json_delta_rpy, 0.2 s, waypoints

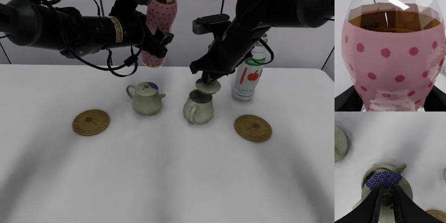R 488 -102 132, 43 20 -88, 41 -91 0, 12. L 546 21 221, 73 -62 -27, -68 -68 -27, 61. Camera 27 4 442, 73 -1 -68, 0 -100 2

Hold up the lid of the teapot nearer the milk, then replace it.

{"right": {"position": {"x": 4.8, "y": 11.9, "z": -16.2}, "rotation": {"roll": -0.6, "pitch": 0.5, "yaw": 0.7}, "grip": 0.00}, "left": {"position": {"x": -13.0, "y": 37.9, "z": -3.0}, "rotation": {"roll": -4.6, "pitch": 3.1, "yaw": 5.7}, "grip": 0.35}}
